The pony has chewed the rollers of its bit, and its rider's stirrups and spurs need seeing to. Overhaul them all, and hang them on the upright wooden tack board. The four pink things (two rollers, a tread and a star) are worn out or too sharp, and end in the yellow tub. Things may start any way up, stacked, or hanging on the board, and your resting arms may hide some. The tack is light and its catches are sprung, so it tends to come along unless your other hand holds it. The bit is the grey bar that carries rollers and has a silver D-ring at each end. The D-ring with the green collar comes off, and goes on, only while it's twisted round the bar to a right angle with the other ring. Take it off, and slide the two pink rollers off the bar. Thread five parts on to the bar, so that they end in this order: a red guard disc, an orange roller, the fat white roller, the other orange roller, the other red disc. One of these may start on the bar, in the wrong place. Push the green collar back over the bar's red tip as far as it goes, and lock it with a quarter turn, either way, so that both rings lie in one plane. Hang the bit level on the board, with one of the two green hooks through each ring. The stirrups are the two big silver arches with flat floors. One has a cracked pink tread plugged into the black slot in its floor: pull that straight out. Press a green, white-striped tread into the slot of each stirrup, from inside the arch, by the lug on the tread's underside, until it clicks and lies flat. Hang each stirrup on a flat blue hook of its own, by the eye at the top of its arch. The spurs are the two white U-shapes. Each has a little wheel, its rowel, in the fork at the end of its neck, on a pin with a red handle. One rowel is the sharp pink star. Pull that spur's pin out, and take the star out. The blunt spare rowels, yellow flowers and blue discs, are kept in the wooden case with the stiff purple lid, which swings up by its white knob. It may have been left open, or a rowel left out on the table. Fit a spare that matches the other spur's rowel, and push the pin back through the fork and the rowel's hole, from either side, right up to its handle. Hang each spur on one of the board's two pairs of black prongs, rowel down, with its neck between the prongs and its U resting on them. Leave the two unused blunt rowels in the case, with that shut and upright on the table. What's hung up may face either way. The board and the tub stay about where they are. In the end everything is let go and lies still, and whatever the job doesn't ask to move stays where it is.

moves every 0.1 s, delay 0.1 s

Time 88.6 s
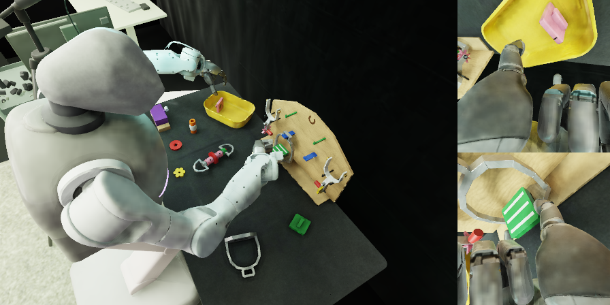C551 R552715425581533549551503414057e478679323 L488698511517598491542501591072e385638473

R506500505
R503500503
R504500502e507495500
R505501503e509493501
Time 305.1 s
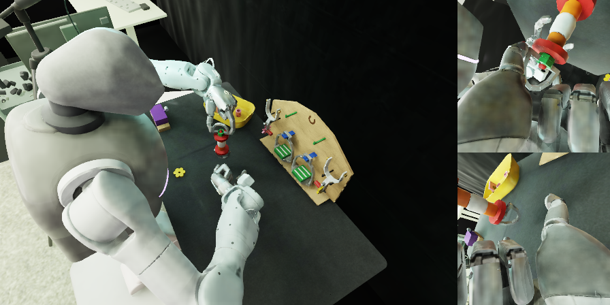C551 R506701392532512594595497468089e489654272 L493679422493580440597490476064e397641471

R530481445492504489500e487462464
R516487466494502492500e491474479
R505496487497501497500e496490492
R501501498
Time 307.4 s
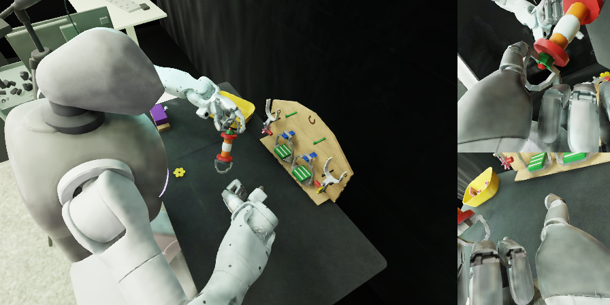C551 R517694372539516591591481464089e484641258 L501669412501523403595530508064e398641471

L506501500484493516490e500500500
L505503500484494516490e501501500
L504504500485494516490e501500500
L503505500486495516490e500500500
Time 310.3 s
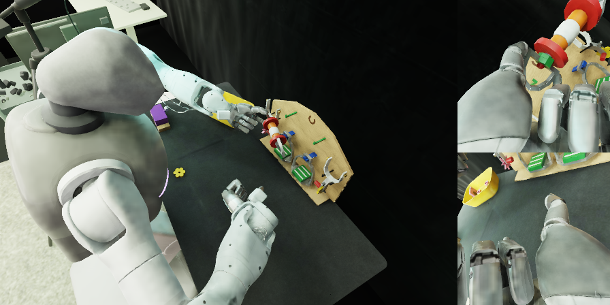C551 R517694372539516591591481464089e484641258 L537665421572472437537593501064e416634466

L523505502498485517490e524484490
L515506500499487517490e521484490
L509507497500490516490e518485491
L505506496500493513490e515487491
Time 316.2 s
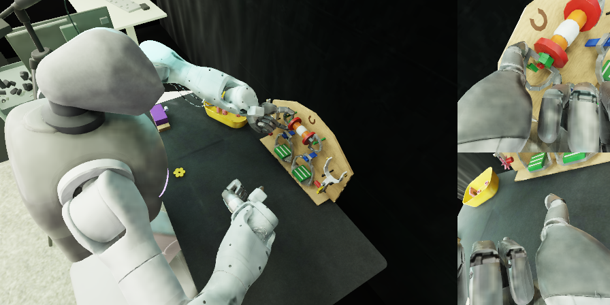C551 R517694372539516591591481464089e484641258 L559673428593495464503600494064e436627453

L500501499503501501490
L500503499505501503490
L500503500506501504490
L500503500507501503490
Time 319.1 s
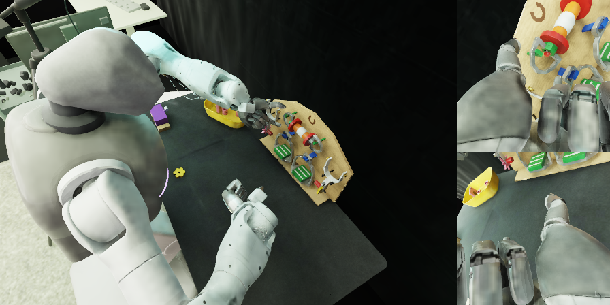C551 R517694372539516591591481464089e484641258 L549670431592504462497600504071e429621460

L493480500500500500487
L498496502
hold
hold
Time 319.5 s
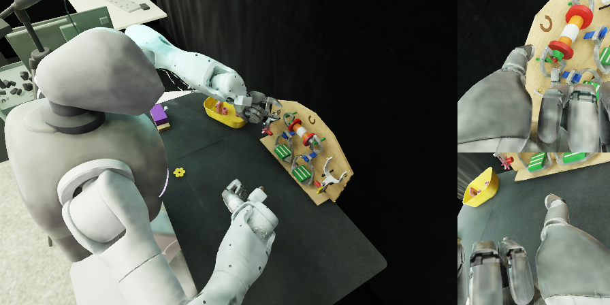C551 R517694372539516591591481464089e484641258 L546664431592504462497600504043e426618463

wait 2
L500500501501500499500e500501500
L500498504503500498500e498501502
L499496508504501497500e495501503
L497495513505501495500e492501505
L496494516507502493500e490501507
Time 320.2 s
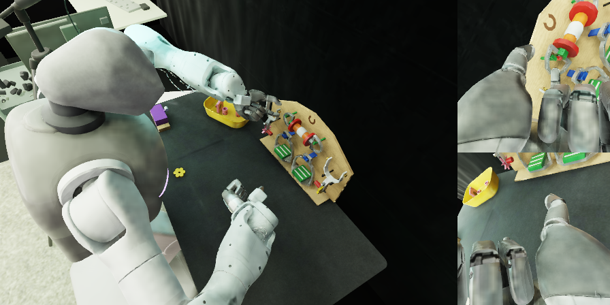C551 R517694372539516591591481464089e484641258 L546662433592503461501600509043e425618464

L495493518509503492500e488501508
L493492520511504492500e485502509
L490491521512504492500e483502510
L488491520513505491500e481501510
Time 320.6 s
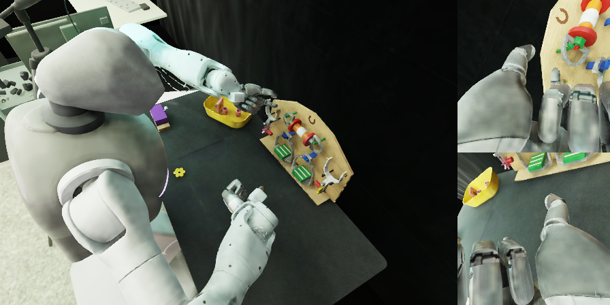C551 R517694372539516591591481464089e484641258 L543659441590498456514596524043e419618467

L486492519514506490500e480502510
L482493518515507491500e478502510
L479494516516508492500e476501509
L478497514517509493500e475502508
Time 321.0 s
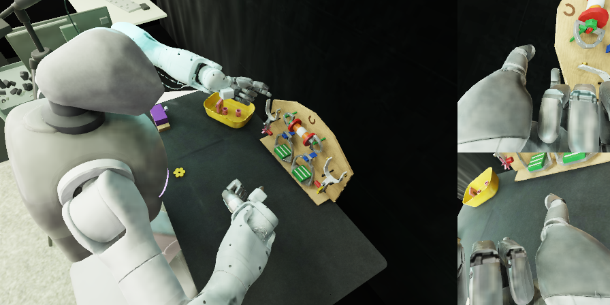C551 R517694372539516591591481464089e484641258 L536655449584496446531585542043e410619471

L475500511517510494500e475502508
L472502509517510495500e473501507
L471505508518510495500e473501506
L469508506518511497500e473501504
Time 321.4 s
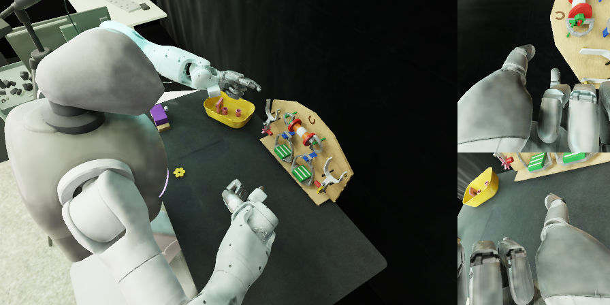C551 R517694372539516591591481464089e484641258 L526655453576504435544570556043e400620474

L468511505517511499500e473500503
L467514505517511499500e474500502
L466516503517511500500e474500501
L467517503516510502500e475500500
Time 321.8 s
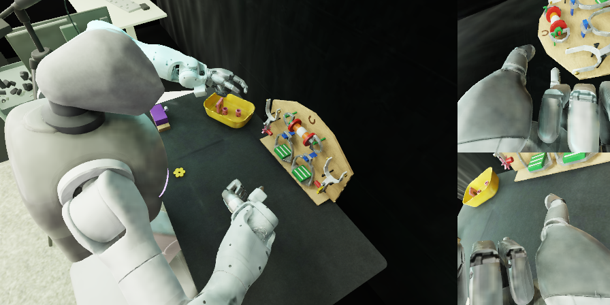C551 R517694372539516591591481464089e484641258 L510661455562523426558549564043e387620476

L468518503515509503500e477500499
L468518503514509503500e478500499
L470518504512508504500e480499498
L473517504511507504500e483499498
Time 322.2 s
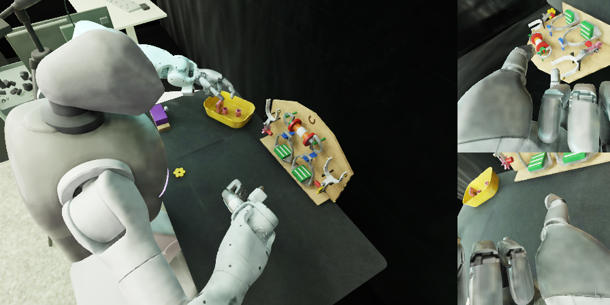C551 R517694372539516591591481464089e484641258 L496669457550543425566537565043e377620476

L475516503510507503500e485500498
L479514503508505503500e487500498
L483510503506504503500e490499498
L488507502505503502500e493499499
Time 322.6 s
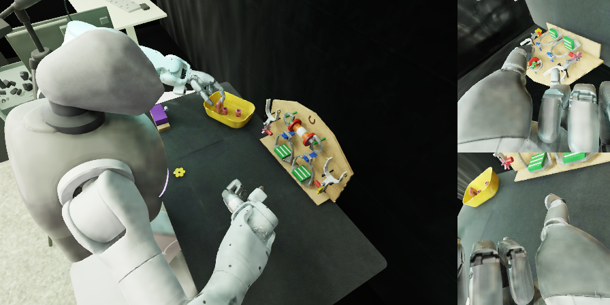C551 R517694372539516591591481464089e484641258 L486675458541556428570531564043e371619475

L493504501503502501500e496500499
L497502500e498500500
hold
hold
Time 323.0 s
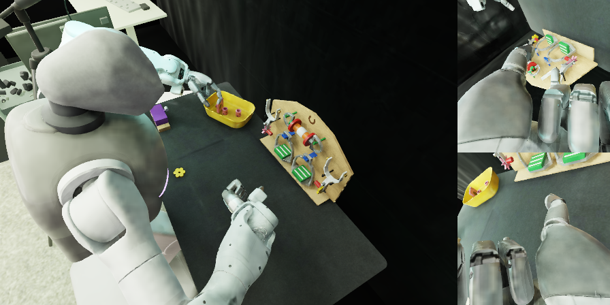C551 R517694372539516591591481464089e484642258 L484677458538559429571530563043e369619475

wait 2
R502499503501501500500e501502502
R509499512504503499500e503510507
R517499525507507497500e506519515
R523498537508510497500e509526524
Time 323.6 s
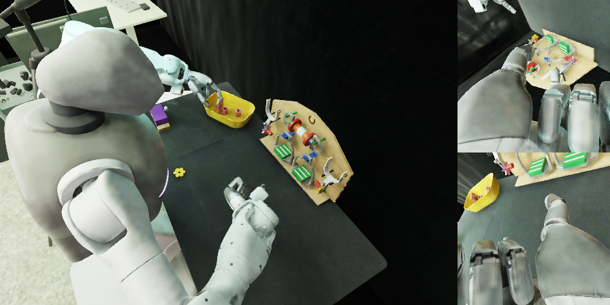C551 R520694376543512590590481460089e485645261 L484677458538559429571530563043e369619475

R527495547510512498500e511531533
R529494555510514498500e512532541
R527493560510515499500e512531549
R522491564509516501500e511528555
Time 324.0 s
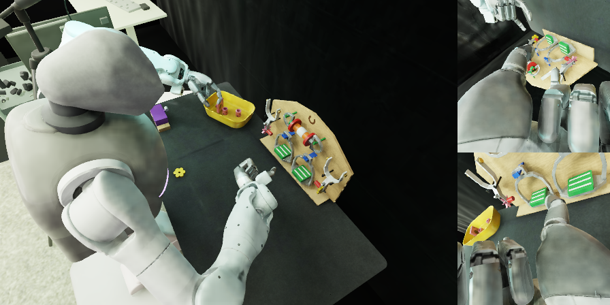C551 R533692398560498580579485440089e490657276 L484677458538559429571530563043e369619475

R516490566507516503500e509523560
R509489565505514504500e506517562
R502489562504513505500e503511561
R496489557502512505500e500505557
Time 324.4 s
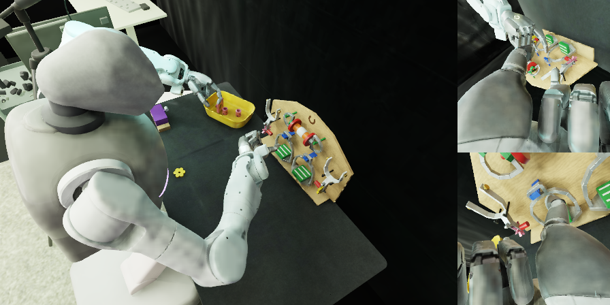C551 R540688425578494563563495422089e493666301 L484677458538559429571530563043e369619475

R490489550501509505500e498501551
R489490540501507504500e497498541
R490493529500505503500e497497530
R493496516499503502500e498498517
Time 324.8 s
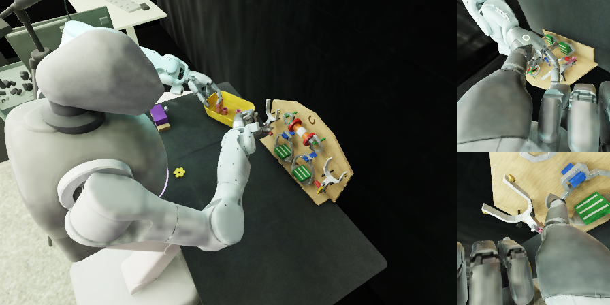C551 R536684445586499552552500414089e493667321 L484677458538559429571530563043e369619475

R497499505e499499506
hold
hold
hold
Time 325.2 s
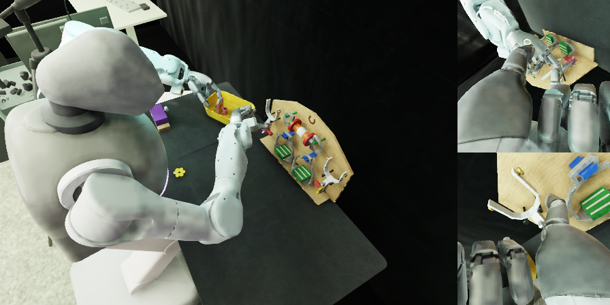C551 R535683448587500550550500413089e492666326 L484677458538559429571530563043e369619475

hold
R505500503
R509500506501500500500
R509500507
R509500506
R509499507
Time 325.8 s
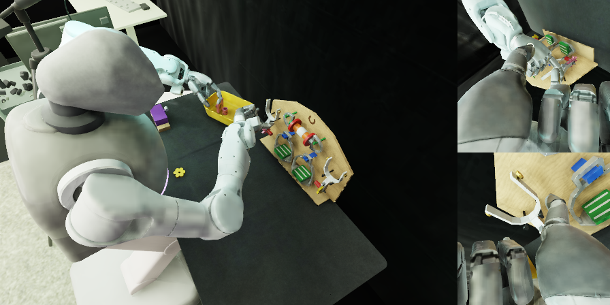C551 R539684450587500550550500413089e493665328 L484677458538559429571530563043e369619475

R509499507501500499500
R509499506
R508500506
R507499505
